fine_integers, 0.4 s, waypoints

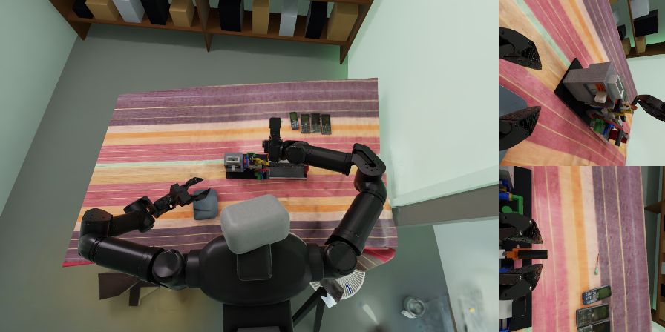R 528 -116 171, 50 -3 -87, -7 -100 0, 31. L 353 225 85, 48 -73 -49, -83 -56 1, 57. Camera 66 0 1286, 30 0 -96, -5 -100 -2
52835,-11561,17150,30181,-1137,8041,3145,35258,22546,8477,20806,-11073,12190,5724

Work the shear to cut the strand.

53052,-11686,16230,30189,-1074,7985,3208,35270,22547,8483,20806,-11071,12191,5812
